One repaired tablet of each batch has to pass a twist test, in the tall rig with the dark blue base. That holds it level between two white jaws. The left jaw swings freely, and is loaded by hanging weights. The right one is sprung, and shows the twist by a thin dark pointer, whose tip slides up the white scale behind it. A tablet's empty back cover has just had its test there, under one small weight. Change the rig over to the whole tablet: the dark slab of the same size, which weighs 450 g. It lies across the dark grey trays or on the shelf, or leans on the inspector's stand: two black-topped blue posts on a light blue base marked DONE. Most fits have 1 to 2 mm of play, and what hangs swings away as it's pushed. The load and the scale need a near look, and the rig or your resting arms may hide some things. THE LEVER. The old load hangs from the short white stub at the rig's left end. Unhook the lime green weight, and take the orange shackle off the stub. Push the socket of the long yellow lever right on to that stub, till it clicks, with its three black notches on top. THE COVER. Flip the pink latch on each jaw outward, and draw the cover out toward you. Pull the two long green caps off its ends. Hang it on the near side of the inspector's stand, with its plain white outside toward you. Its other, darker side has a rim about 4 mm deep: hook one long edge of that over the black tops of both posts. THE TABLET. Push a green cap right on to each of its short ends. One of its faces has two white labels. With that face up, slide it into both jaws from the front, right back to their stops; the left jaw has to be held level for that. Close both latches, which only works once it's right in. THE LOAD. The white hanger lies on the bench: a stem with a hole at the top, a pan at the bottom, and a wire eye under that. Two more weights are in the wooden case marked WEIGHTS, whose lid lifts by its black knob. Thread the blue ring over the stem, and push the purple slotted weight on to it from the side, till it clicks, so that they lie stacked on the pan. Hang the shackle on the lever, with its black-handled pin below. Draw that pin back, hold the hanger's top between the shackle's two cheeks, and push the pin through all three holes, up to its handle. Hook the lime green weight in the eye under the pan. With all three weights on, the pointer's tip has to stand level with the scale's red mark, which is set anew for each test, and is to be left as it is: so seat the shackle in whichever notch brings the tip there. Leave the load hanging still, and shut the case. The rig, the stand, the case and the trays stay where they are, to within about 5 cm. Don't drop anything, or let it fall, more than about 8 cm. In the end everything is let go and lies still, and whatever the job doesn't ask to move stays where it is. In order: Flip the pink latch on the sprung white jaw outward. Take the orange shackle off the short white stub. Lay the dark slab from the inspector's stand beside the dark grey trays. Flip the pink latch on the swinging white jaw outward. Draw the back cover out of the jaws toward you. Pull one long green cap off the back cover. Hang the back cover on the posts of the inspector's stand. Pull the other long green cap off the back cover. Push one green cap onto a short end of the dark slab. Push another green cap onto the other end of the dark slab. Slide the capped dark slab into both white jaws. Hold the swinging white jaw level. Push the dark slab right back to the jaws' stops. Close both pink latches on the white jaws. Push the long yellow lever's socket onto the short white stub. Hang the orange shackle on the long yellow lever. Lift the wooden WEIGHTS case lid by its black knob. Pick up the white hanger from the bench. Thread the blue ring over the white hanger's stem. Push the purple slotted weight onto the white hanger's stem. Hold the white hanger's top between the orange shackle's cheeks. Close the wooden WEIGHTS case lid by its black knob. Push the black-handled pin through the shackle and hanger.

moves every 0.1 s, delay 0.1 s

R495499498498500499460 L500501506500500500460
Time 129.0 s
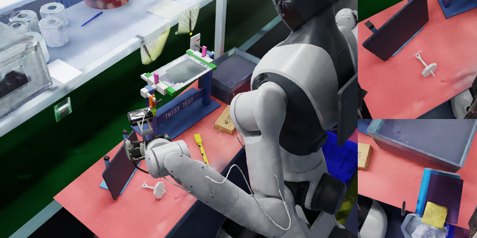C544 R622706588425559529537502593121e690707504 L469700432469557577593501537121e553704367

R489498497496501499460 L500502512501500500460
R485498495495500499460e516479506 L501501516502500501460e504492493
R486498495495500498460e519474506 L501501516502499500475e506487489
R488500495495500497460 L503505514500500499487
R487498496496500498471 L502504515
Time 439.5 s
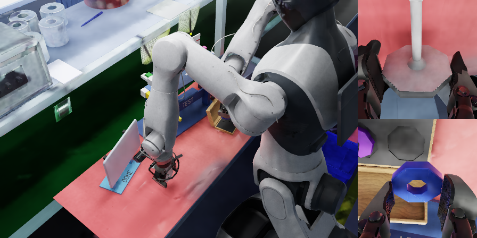C544 R552762527503600500456501410049e589637558 L485772449508599513562485577068e493633459

R490487492500496500490 L504499508505503502490
R489487492500496500490 L504499507504502501490
R489488492500496501490 L504500507504502501490
R490488492500496501490 L504500507505502502490
R490488492500496500490e495489488 L506500506505502502490
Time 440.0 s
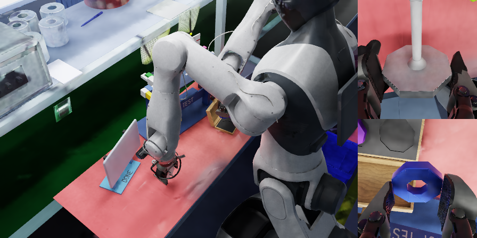C544 R549757524504600500462502407049e587634555 L486771453505598521566481573068e493633459

R492491494500497500490e496491489 L505500503
R493490495501498501490 L504500503502501501490
R493488494500498501490 L504500505504501502490
R492486492499497501490 L506500506504502502490
R491487493499497501490 L506500506504502501490
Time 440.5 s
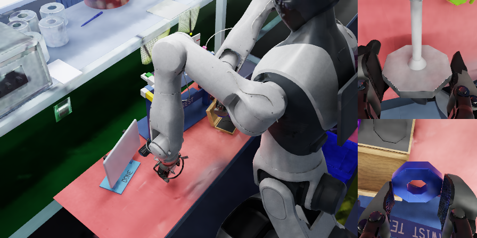C544 R546753522504600500466502406049e586630551 L488771455503596527568479570068e493634459

R491487493500497501490 L505500506504502501490e496501495
R491486492500497501490 L505500506504502502490
R491486492500497501490 L505500506505501502490
R492490495 L504500504503501501490
R493490495500498502490 L504500502502501501490
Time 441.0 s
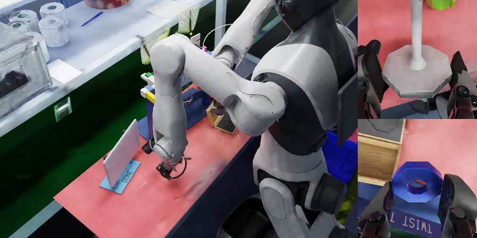C544 R542747518503600500471501404049e586626548 L490771459500594535572476565068e492635457

R493488493 L504499505504502501490
R492486492499498502490 L506500506504502501490
R492486493 L505500505504501502490
R492486493499498502490 L505499505504502502490
R491486493 L505500505504502502490
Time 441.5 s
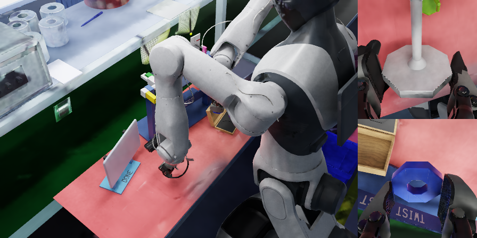C544 R539742516501600499474500404049e587624547 L491770462498591541575474561068e491636457

R492486493499498501490 L505500506505502502490
R494490495 L505500503503501501490
R493491494500498501490 L504500502502501501490
R491490492500497501490 L504499505504501501490
R489488490500497502490 L505499505505502501490
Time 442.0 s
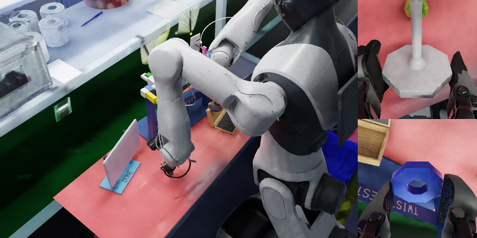C544 R536737513501600499477499403049e587622545 L493770464496588547577473557068e490638456

R490488490 L505499505504502502490
R491488490500498501490 L505499505504501502490
R490488491500497501490 L506499505504501502490
R490488491500497501490e499500498 L505500504504502502490
R493492494e499502501 L504500503503501501490
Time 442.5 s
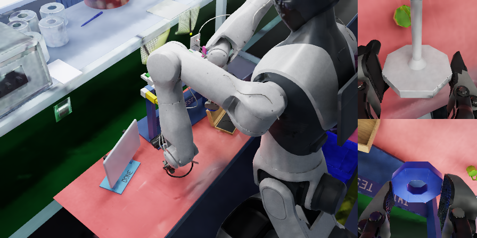C544 R532732509499600499481499402049e586620542 L495769467494584554580471552068e489641456

R492495492499499500490 L503500503503501501490
R490495491500498500490 L503499505504502502490
R488495488500497500490 L504499505504502502490
R489495487500497500490 L504499505504501502490
R489495487501497500490 L505499505504501502490e495506493
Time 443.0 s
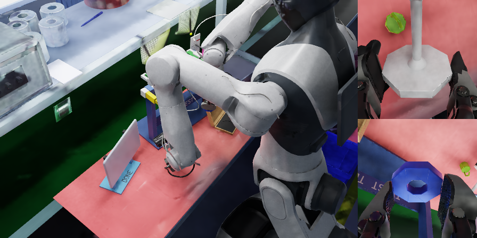C544 R528730506500600499484499401049e584621540 L496769469493580559582471549068e488643455

R489495487501497499490e491508495 L506499505504502502490e495506493
R489495487500497499490e492510497 L505498505505502502490
R492497490 L503499503503501501490
R497499495 L505499506505502502490
R499499498 L506498511508503504490
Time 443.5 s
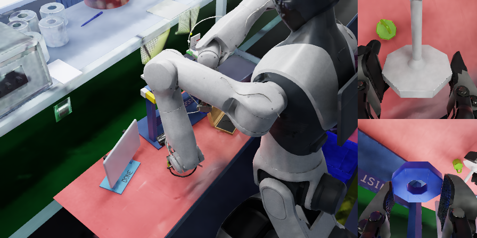C544 R523728501501600500488500401049e580624537 L498768472492575566585471543068e486646453

R499499498 L509498511509504504490
R499499498 L506499507506503503490
R500499498e500505507 L506499507507502503490
R500499498e500506508 L507497511509503505490e492514483
L509498512509504505490e490515478
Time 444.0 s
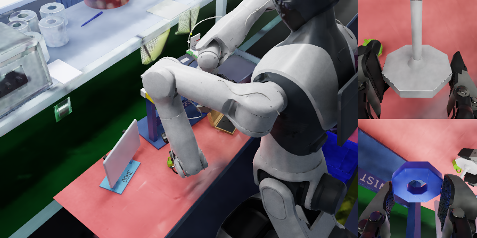C544 R523728501501600500488500401049e580624537 L501766478491564577590472534068e485653452

L505498508507502502490
L505498508507502502490
L507497510508503504490
L509497512509504505490e493516476
L507498508507503503490e492511470
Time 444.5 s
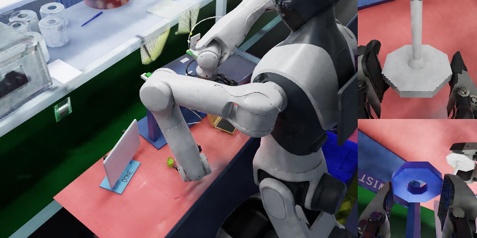C544 R523728501501600500488500401049e580625538 L505765483492551586594475524068e482660446

L504497507507501503490
L507497510508503504490
L509497511509504504490e498516481
L508498509507503503490e497513475
L505497508507501503490
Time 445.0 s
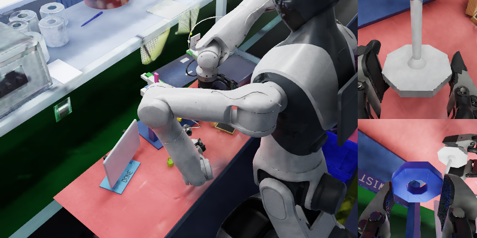C544 R523728501501600500488500401049e580625538 L509763488495538592597479514068e480666436

Re500504505 L508496510508503504490
Re500504505 L510496511508504504490e501515484
L509497510507504503490e500514479
L505497509508502503490
L507497510508503504490
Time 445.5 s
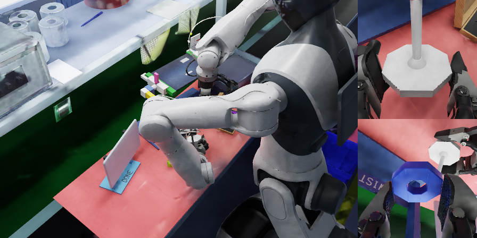C544 R523728500501600500488500401049e580626539 L512761492498526596598483507068e480672429

L510497510508504504490e503515489
L510496510507504503490e503514484
L505497508506502503490
L506497508506502503490
L507497507506503502490e504512491
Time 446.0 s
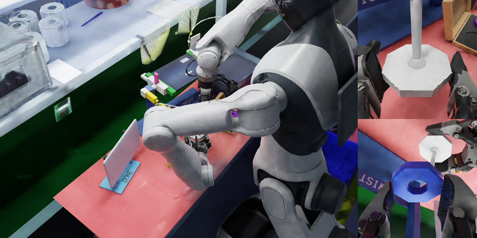C544 R523728501501600500488500401049e580626539 L516759497502513599599489500068e482679426

L508498506506503502490e504512487
L503499505505501502490
L504499505504501502490
L504498504503502502490
L505498504503502501490e503506489
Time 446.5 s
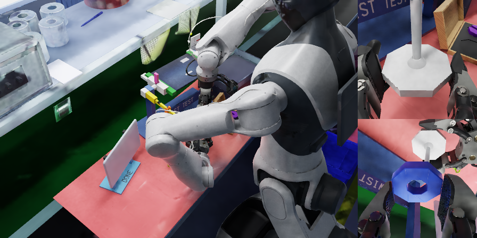C544 R523728501501600500488500401049e580626539 L519758501506504600600494495068e483684423

L504498504503502501490e503507486
L501499502503500501490
L502499503
L503499503502501501490
L504498503503502501490e503506493
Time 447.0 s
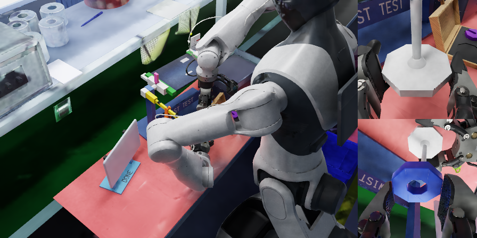C544 R523728501501600500488500401049e580626539 L521757502508500600600496492068e484687421

L504498503503502501490e503506490
L501499502502500501490
L501499502502501501490
L503499503502501501490
L504499504503501501490
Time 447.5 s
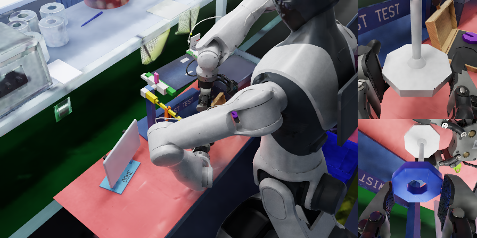C544 R523728501501600500488500401049e580626539 L522757504510496599599498490068e485689419

L504498503503501501490e504507493
L504499503502502501490e504506491
hold
hold
hold
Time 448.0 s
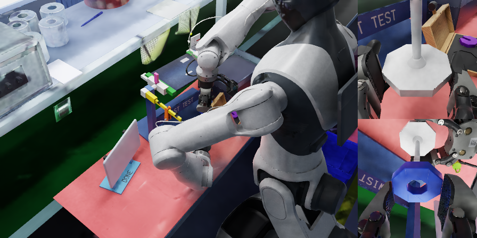C544 R523728501501600500488500401049e580627540 L523756505512492599599500488068e487691417

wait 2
R500506500501500501490
R501512500501499502490
R502514499
R502515500
R501516501
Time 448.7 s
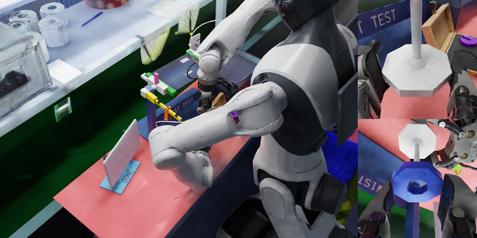C544 R523731500499600500489500401049e579628540 L523756505512492599599500488068e487691417

R501511501
R500511501
R499513500
R500516500
R500514500
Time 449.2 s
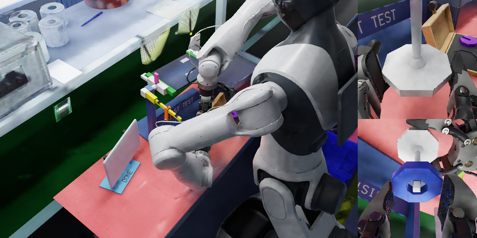C544 R523738500499600500489500401049e577632540 L523756505512492599599500488068e487691417

R500514500
R500515500
R501516500
R501516500
R500516500
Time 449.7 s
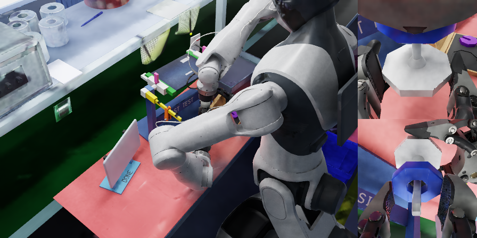C544 R524745501499600500489500401049e575636541 L523756505512492599599500488068e487691417

R500511500e498510503
R500511500e498511504
R500513499
R500511499
R500506500500500501514
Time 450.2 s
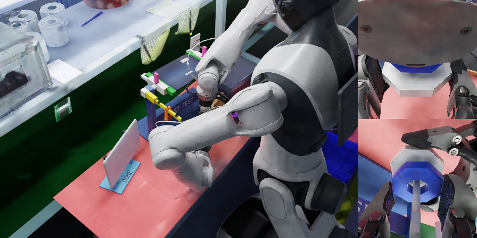C544 R524751500499600500489500401049e574641541 L523756505512492599599500488068e487691417

R500502500500500501513
R501501501500500500509
hold
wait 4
R500476500
R501452500
